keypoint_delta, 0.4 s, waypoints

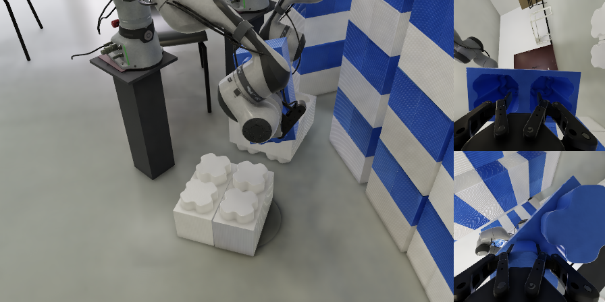R 115 733 1106, 20 28 94, -58 81 -12, 55. L 116 834 1282, -26 -23 -94, 14 95 -28, 64. Camera 1353, -2 67 75, 100 4 0

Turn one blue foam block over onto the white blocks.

R489484494438576492492510484 L521496551441504519401521555
